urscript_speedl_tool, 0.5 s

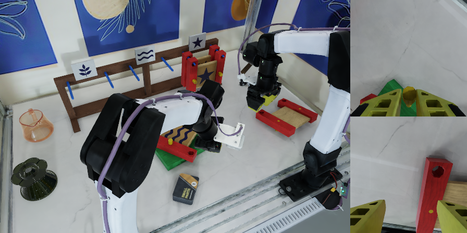R 316 605 662, 7 99 -12, 79 2 61, 53. L 137 602 483, 46 87 18, -31 35 -88, 13. Camera 693, 0 70 71, 100 0 0

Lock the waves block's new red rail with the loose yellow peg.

speedl(in_tool([-0.031, 0.050, 0.012, -0.02, -0.04, 0.14]), a=5) # right
rq_move(107) # right
speedl(in_tool([-0.032, -0.073, -0.029, 0.20, 0.32, -0.47]), a=5) # left
rq_move(236) # left
